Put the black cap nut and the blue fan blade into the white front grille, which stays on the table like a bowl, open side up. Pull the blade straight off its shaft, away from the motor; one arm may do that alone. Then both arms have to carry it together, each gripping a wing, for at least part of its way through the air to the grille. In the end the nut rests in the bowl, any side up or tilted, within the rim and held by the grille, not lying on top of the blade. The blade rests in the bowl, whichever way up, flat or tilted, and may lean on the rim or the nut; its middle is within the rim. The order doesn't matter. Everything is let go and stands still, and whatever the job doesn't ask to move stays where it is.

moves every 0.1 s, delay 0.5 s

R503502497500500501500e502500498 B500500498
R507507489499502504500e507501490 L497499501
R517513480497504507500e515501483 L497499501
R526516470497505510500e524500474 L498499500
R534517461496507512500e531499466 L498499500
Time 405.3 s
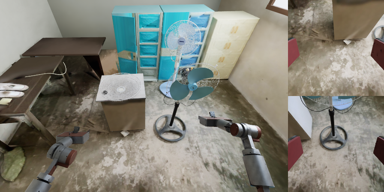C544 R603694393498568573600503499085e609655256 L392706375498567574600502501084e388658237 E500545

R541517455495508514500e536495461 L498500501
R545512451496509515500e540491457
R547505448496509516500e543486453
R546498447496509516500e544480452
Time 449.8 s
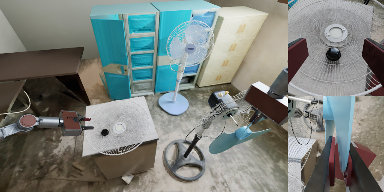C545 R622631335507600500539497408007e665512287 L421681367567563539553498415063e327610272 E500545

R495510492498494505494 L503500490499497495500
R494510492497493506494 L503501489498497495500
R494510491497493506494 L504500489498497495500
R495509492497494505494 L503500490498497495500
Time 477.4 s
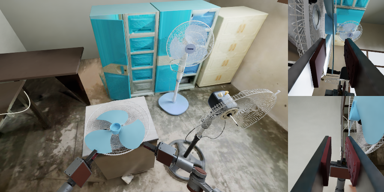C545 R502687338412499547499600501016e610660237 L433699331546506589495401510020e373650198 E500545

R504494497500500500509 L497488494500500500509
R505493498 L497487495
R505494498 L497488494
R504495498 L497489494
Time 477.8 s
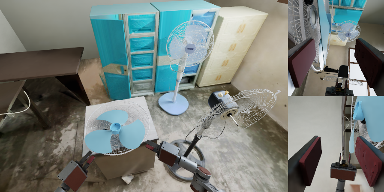C545 R505682336412499547499600501047e615659235 L429693325546506589495401510053e370647192 E500545

R503495498 L498491495
R502497499 L498494497
R502497499500500500519 L498494498500500500514
R503496498500500500519 L499493497500500500514
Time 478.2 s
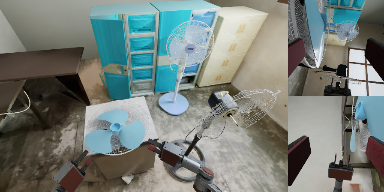C545 R507679335412499547500600501065e619658235 L428688323546506589495401510070e368644188 E500545

R503496498500500500507 L499493497500500500505
R502497498 L499494498
R502498499 L499494498
R502498499 L499495498
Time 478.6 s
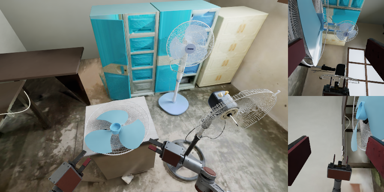C545 R508677334412499547500600501071e622658234 L427684321546506589495401510074e367641185 E500545

R502497499 L499495498
R502498499 L499496498
R501498499 L499496498
R501498499 L499497499
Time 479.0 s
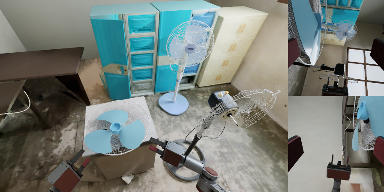C545 R509676334412499547499600501084e623658234 L427681320546506589495401509083e366640183 E500545

R501498499 L499497499
R501499499 L499497499
R501499500 L499498499
R501499500 L500498499
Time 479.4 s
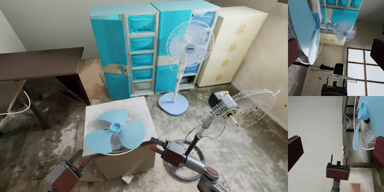C545 R510675333412499547499600501084e624657233 L426679320546506589495401509083e366639182 E500545

R501499499 L500497499e505500496
R501499499 L499498499e505500496
L499498499
R501499500 L500498499
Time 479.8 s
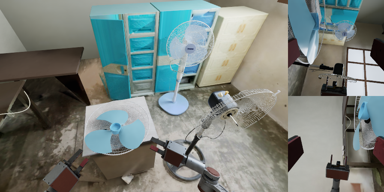C545 R511674333412499547499600501084e625657233 L426678319546506589495401509083e366638181 E500545

R501498500 L500498499
L499498499
R501499499 L499498499
L500498500
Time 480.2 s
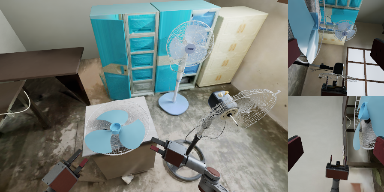C545 R511674333412499547499600501084e626657233 L426677319546506589495401510083e366638180 E500545

R501499500 L500498500
hold
hold
hold
